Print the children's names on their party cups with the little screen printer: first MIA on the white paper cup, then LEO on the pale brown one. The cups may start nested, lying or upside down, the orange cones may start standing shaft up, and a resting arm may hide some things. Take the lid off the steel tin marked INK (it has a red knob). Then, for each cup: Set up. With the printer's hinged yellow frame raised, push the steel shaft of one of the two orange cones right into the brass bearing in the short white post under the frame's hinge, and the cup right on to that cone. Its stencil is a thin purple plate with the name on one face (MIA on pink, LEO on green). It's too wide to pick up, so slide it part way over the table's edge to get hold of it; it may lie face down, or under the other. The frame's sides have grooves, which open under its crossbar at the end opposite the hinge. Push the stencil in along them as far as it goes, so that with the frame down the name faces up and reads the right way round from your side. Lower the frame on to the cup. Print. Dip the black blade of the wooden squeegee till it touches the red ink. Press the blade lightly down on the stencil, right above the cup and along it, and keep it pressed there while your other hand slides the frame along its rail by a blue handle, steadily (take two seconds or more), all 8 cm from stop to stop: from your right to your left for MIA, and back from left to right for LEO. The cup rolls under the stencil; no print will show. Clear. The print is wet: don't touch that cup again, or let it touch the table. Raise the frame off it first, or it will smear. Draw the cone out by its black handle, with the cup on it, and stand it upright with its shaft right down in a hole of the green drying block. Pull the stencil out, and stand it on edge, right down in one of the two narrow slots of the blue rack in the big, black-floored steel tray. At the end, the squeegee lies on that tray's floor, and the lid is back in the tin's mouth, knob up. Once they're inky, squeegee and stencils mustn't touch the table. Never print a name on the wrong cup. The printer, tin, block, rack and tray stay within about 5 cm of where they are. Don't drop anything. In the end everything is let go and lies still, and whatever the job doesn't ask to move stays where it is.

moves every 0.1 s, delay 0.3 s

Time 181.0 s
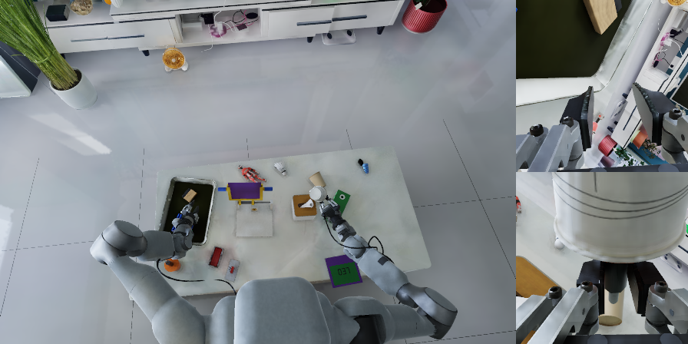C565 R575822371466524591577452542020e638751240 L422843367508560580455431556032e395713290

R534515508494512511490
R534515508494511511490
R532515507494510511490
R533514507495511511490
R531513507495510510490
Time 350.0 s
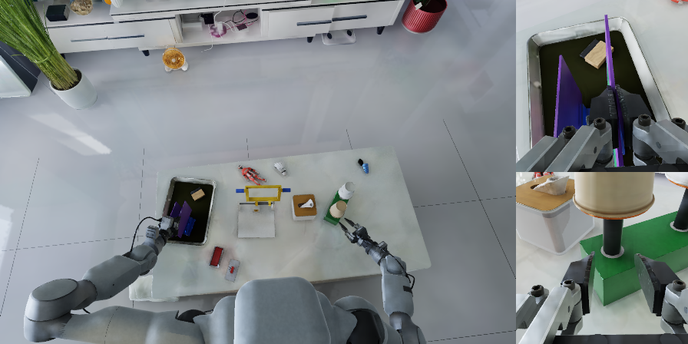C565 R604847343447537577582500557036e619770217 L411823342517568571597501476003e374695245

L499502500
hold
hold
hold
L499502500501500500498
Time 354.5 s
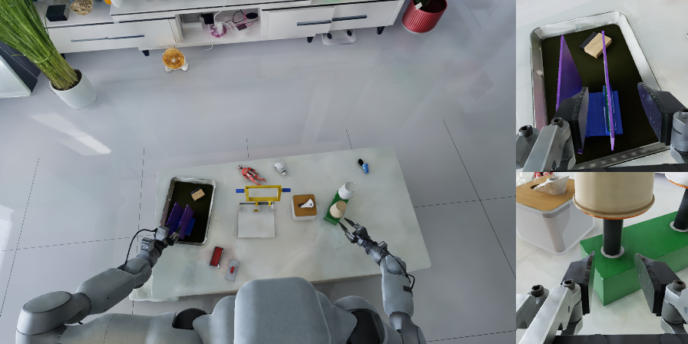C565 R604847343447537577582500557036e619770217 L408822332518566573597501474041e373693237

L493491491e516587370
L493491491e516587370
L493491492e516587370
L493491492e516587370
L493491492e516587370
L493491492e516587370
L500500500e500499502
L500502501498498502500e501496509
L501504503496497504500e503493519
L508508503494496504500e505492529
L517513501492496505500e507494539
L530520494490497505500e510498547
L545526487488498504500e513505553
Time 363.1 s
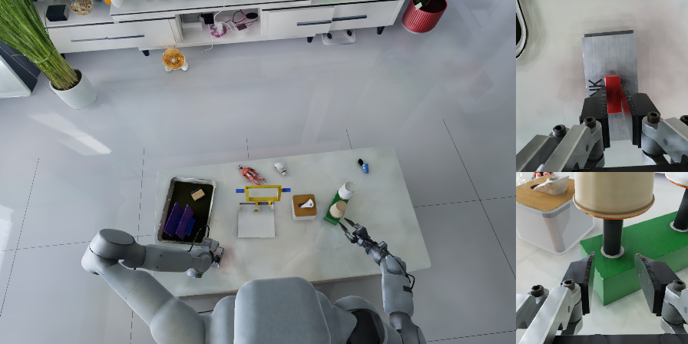C565 R604847343447537577582500557036e619770217 L449860303503598519597502474012e390713284

L501500502
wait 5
L500501500499499499490
L500502500
L499504500
L499507499
L500505499
L499505499
L500506499
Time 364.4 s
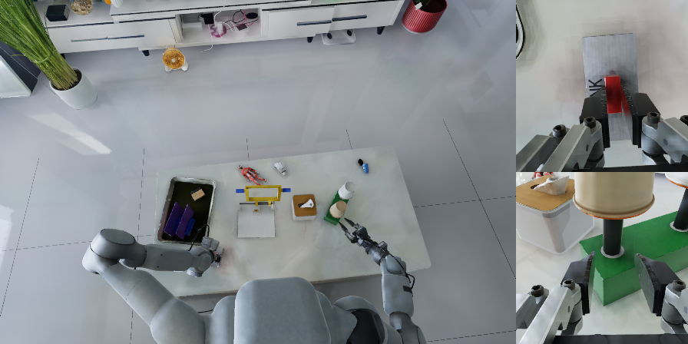C565 R604847343447537577582500557036e619770217 L450861303504598519597501475012e390713284

L500505498
L500502498
L499501498
L499501498
L500501499
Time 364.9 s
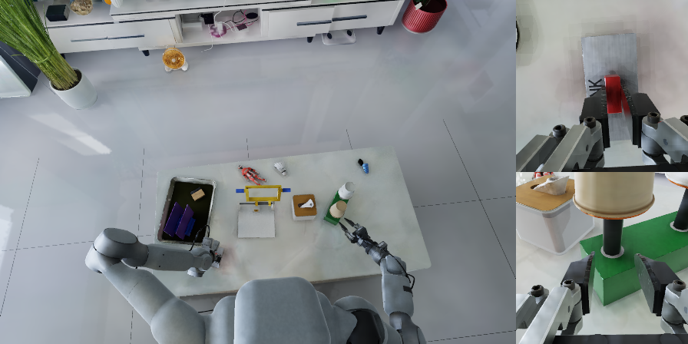C565 R604847343447537577582500557036e619770217 L450863303504598519597501475012e391715285

L500501499
L499501498
L499501498
L500501498
L500501499
L499501499
L499501498
L499501498
L500501499500500500516
L500501499500500500516
L499501498499500500514
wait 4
L499485498
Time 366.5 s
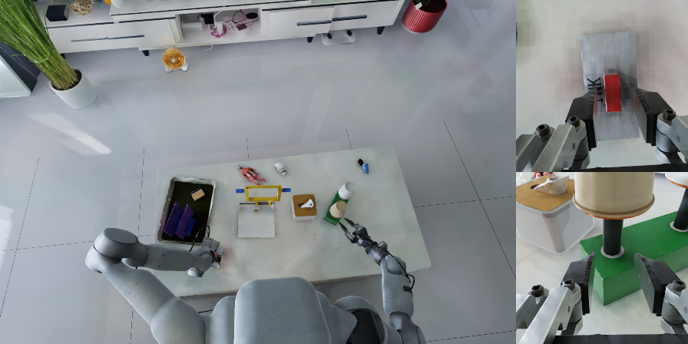C565 R604847343447537577582500557036e619770217 L450863303504598518597501475027e390714284

L498471495
L499461495
L500458495
L501455498
L501453499
L502471501
L502489501
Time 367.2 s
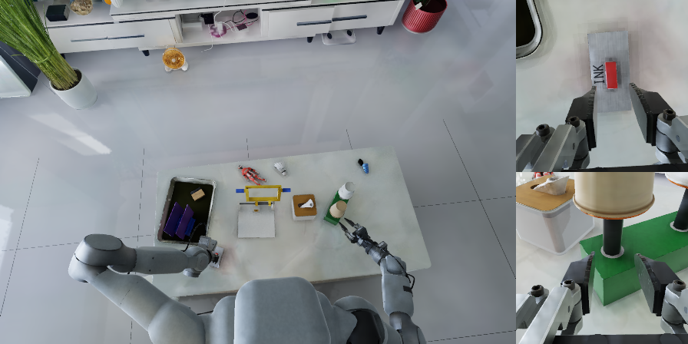C565 R604847343447537577582500557036e619770217 L449848301503598518597501475027e385705277

hold
hold
hold
hold
hold
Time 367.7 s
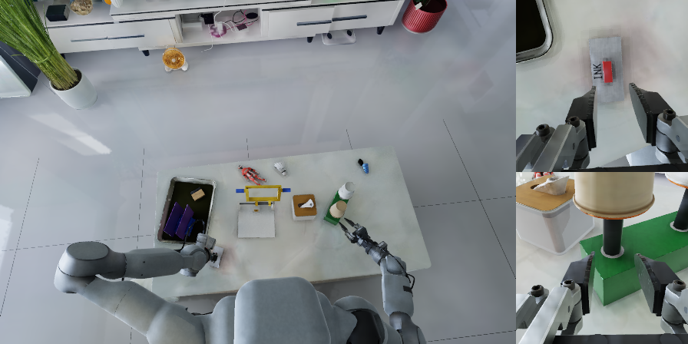C565 R604847343447537577582500557036e619770217 L449838301504598518597501475027e382699271

hold
hold
hold
hold
hold
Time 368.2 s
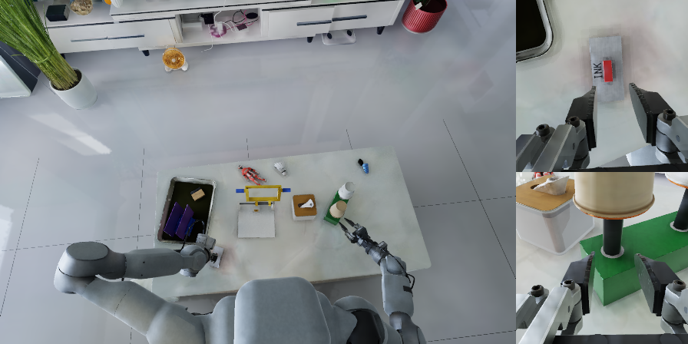C565 R604847343447537577582500557036e619770217 L449838301504598518597501475027e382699271

hold
hold
hold
hold
hold
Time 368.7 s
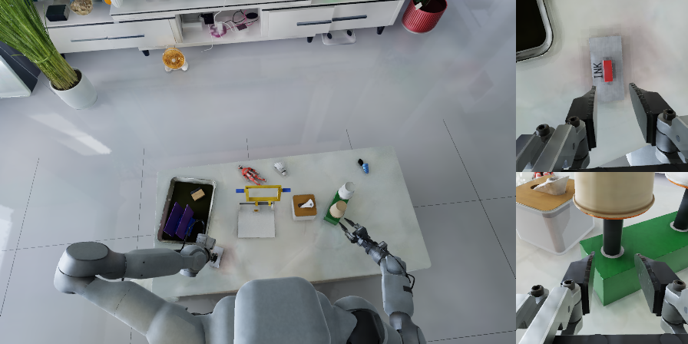C565 R604847343447537577582500557036e619770217 L449838301504598518597501475027e382699271

done
